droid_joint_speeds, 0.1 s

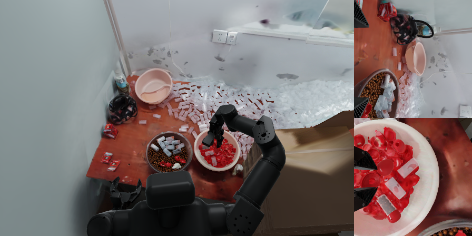R joints -112 -42 137 -85 -9 -19 63, 466 -262 154, -10 -8 -99, 58 80 -12, 31. L joints 71 10 7 -148 7 -3 -4, 271 225 227, 96 -14 -24, -14 -99 -1, 108. Camera -93 -39 1322, 55 0 -84, -4 -100 -3

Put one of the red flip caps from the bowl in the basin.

[0.58, 0.49, -0.01, 1.43, 0.52, -1.61, -0.41, 1.00, 0.00, 0.00, 0.00, 0.00, 0.00, 0.00, 0.00, 0.00]
